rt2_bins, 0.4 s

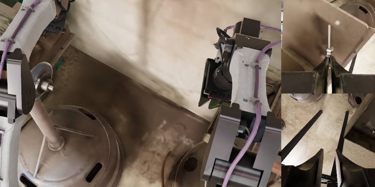R 345 -223 1086, 16 24 -96, -5 -97 -25, 23. L 532 241 1073, 39 41 -83, 8 -91 -41, 3. Camera -60 -99 1907, 45 5 -89, 11 -99 0

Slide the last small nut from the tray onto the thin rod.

0 128 128 128 128 128 128 190 128 128 128 128 128 128 255
